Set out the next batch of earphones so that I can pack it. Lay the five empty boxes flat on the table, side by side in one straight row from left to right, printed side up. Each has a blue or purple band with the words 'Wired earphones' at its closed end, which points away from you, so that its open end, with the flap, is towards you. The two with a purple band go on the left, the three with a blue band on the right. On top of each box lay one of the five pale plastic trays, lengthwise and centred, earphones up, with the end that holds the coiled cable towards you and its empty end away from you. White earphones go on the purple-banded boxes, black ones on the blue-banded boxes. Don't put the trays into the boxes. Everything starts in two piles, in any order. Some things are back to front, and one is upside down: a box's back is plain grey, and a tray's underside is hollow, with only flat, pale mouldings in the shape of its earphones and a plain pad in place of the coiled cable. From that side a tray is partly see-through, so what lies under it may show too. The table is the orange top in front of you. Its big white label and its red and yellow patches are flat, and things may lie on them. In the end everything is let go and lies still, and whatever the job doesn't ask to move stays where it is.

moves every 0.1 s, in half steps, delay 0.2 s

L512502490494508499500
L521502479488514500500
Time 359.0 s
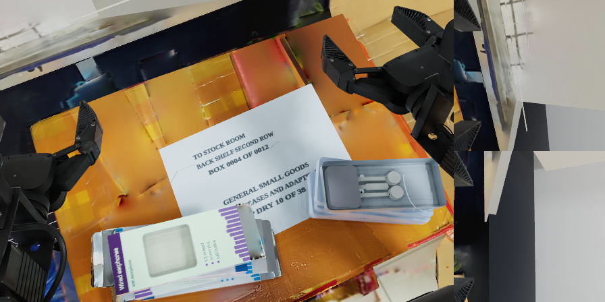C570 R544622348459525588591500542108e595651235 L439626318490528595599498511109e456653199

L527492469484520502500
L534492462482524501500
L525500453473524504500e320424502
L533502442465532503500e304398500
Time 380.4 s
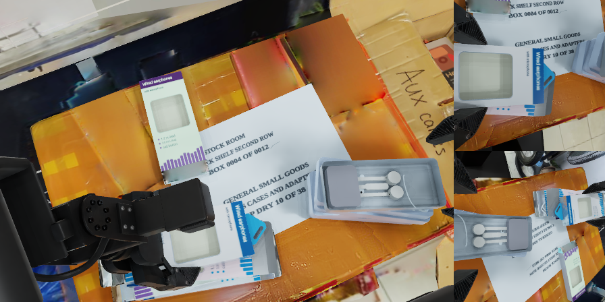C570 R567638293436577498497500600095e649600219 L487655273542590509522500402080e398578224

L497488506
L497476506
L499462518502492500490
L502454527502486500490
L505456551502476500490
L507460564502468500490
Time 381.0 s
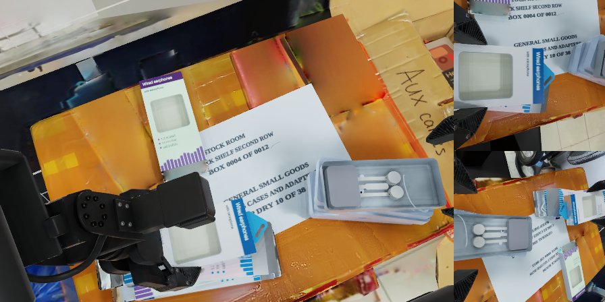C570 R567638293436577498497500600095e649600219 L487649274541591510526499403080e399576226

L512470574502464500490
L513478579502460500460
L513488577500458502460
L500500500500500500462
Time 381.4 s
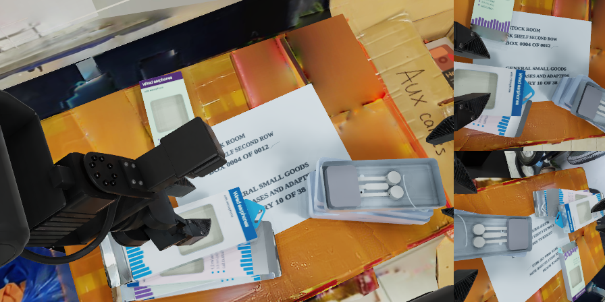C570 R567638293436577498497500600095e649600219 L490643287537590521549500413039e403573234

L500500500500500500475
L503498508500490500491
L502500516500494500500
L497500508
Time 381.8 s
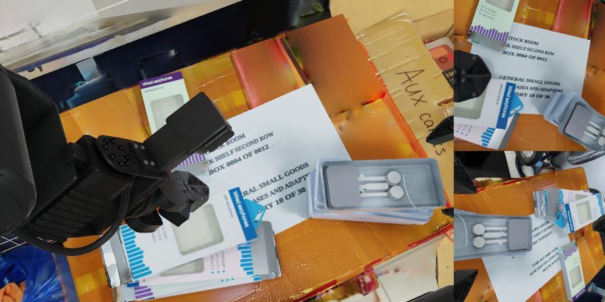C570 R567638293436577498497500600095e649600219 L491642289536590523555500417000e405572237

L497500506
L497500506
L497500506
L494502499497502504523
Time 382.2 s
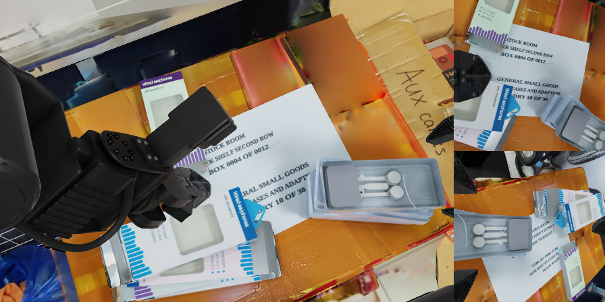C570 R567638293436577498497500600095e649600219 L491642290535591523555500417000e405572238

L491504491495504505523
L488506484495508509540
L487508478494512513540
L487508478494514513540
L487508478494514513540
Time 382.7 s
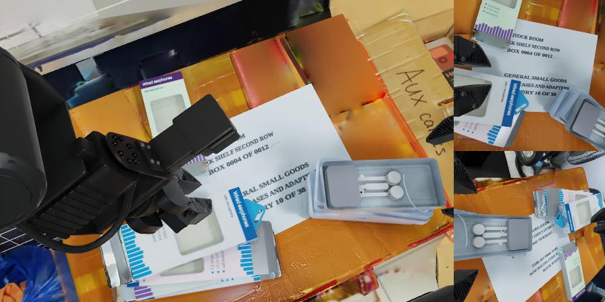C570 R567638293436577498497500600095e649600219 L489643285531594517550500413040e407570240

L487508480494512513540e516464514
L490508482494512513538e516458512
L490504488498508512525
L492504489499508508513
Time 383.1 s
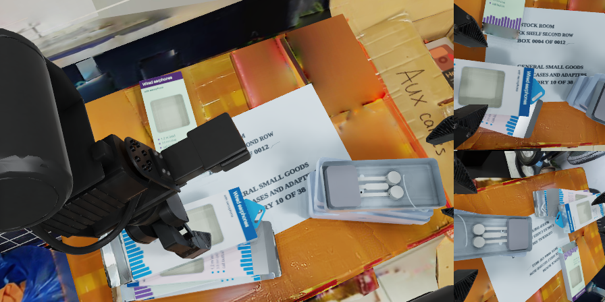C570 R567638293436577498497500600095e649600219 L487645281524597510541499409090e409566243

L494506487497508508500
L496506487497508508500e515468506
L497502493497504506500e510464499
L491502495501504506500
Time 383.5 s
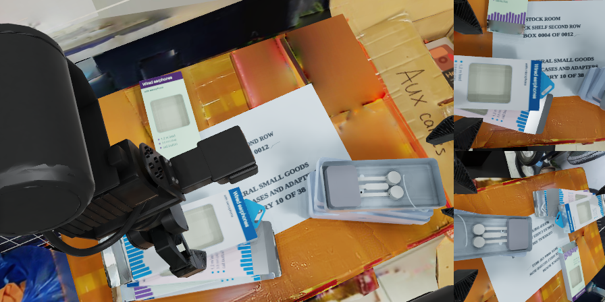C570 R567638293436577498497500600095e649600219 L486646278520598507536499407104e411562244

L493504491499504504500
L495504491
L496502497e507480497
Le506480499
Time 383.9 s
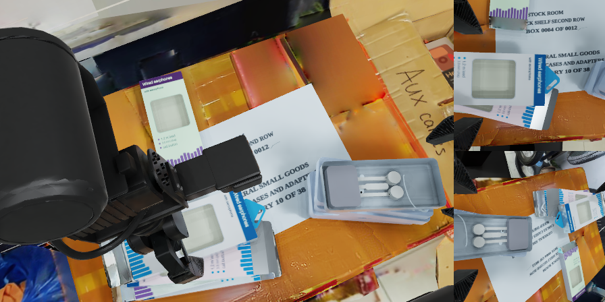C570 R567638293436577498497500600095e649600219 L485646277517598506534500406104e412558244

hold
hold
hold
hold
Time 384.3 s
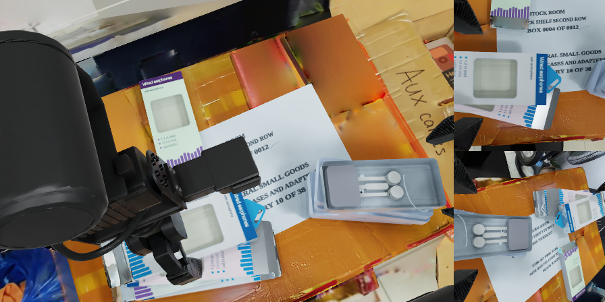C570 R567638293436577498497500600095e649600219 L485647277517598506534500406104e413557244

L504516499500502502500
L507530497500504502500
L505530495
L503526494
L503522496
L503520496498502500500e505496505
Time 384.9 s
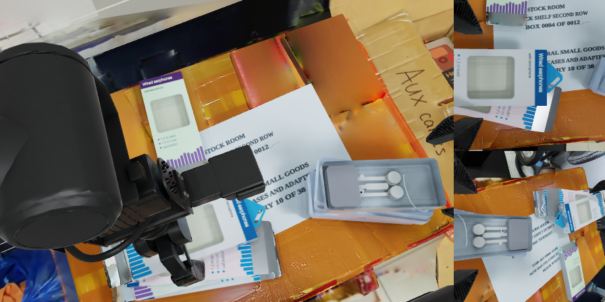C570 R567638293436577498497500600095e649600219 L486651277516599506533501406104e414558246

L502518498e506492503
L500514498
L500510498
L502510500500502500485
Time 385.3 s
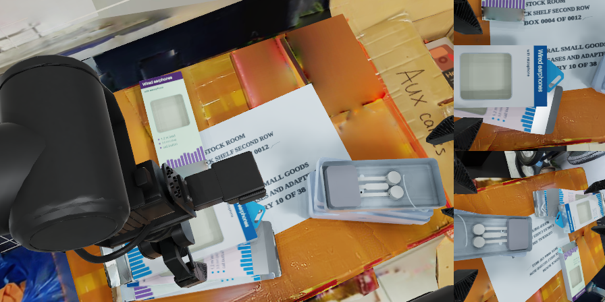C570 R567638293436577498497500600095e649600219 L486655276516599505532500405104e414559246

L502514500500502500485
L503510496498500500460
L501504496500500500460
L500502498500498500461
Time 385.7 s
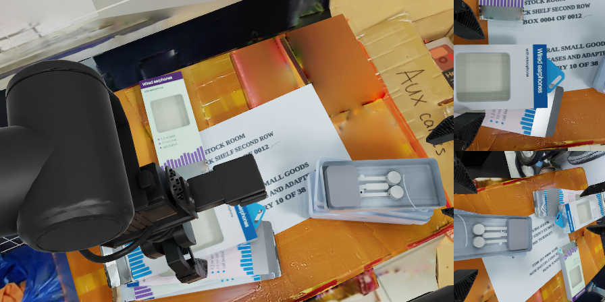C570 R567638293436577498497500600095e649600219 L487657276516599505531500405085e415559247

L500502500500498500466
L500502500498500500466
L500500498498500500466
hold
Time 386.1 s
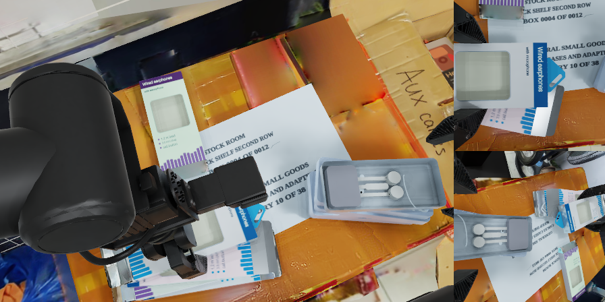C570 R567638293436577498497500600095e649600219 L487657276516599506531501405080e415559247

L500502500
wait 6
L500494500
L500486500
L500476500
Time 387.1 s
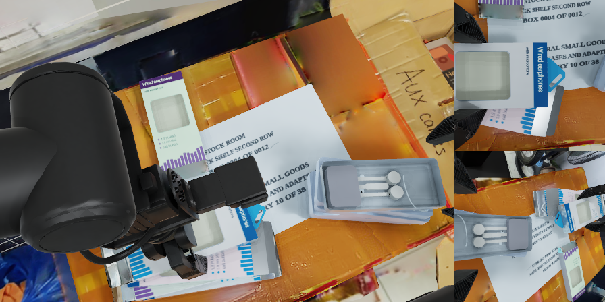C570 R567638293436577498497500600095e649600219 L487657276516599505531500405080e415559247

L499470506
L500464512504496501490
L502458516504490501490
L503450533504482501490
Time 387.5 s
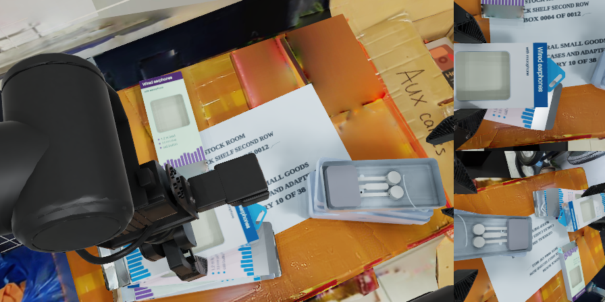C570 R567638293436577498497500600095e649600219 L487652275516599504532499405080e416556246

L506444543502476500490
L508446556504468501490
L509448564504462501490
L512458572504462503490
